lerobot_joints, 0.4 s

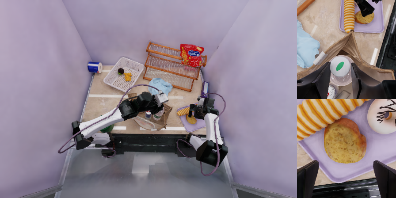R joints -18 61 44 -51 -3 -9, 194 -363 91, 37 -7 -93, -16 -99 1, 85. L joints -62 76 75 -24 7 4, 188 -60 292, 34 -84 -43, -93 -38 -1, 29. Camera -108 49 967, 45 -4 -89, 0 -100 5
{"right_j1.pos": -18.3, "right_j2.pos": 61.2, "right_j3.pos": 44.1, "right_j4.pos": -50.8, "right_j5.pos": -3.4, "right_j6.pos": -9.5, "right_grip.pos": 100, "left_j1.pos": -61.5, "left_j2.pos": 76.3, "left_j3.pos": 75.1, "left_j4.pos": -24.0, "left_j5.pos": 7.0, "left_j6.pos": 4.3, "left_grip.pos": 34}

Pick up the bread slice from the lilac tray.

{"right_j1.pos": -17.5, "right_j2.pos": 62.8, "right_j3.pos": 38.3, "right_j4.pos": -44.5, "right_j5.pos": -4.0, "right_j6.pos": -9.9, "right_grip.pos": 100, "left_j1.pos": -61.6, "left_j2.pos": 75.6, "left_j3.pos": 69.8, "left_j4.pos": -19.5, "left_j5.pos": 6.8, "left_j6.pos": 4.4, "left_grip.pos": 21}
